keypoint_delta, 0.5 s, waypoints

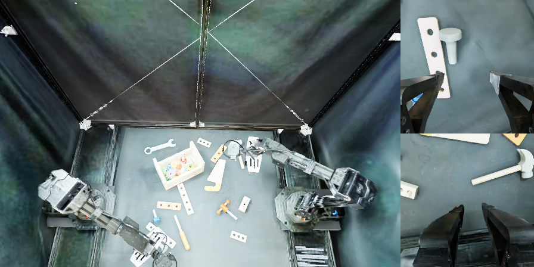R 253 1060 401, -11 99 9, 8 -8 99, 22. L -157 1162 61, 2 100 0, -63 1 -77, 57. Camera 1227, 4 89 45, 100 -4 0

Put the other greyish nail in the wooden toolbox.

R500500500499500496500499505 L518508508497499506492501498
